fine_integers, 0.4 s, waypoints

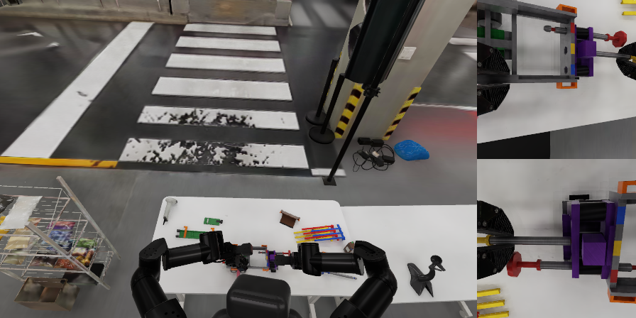R 418 -273 59, 38 -1 -93, 92 -4 38, 11. L 380 -9 87, -2 -51 -86, -100 4 0, 12. Camera -95 78 1398, 69 -4 -72, -2 -100 3
41777,-27279,5893,20519,19631,3908,1075,37990,-933,8657,18809,-19583,5149,1229

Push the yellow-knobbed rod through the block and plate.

42053,-23740,5914,20378,19755,3878,0,38006,-895,8604,18763,-19667,5147,0
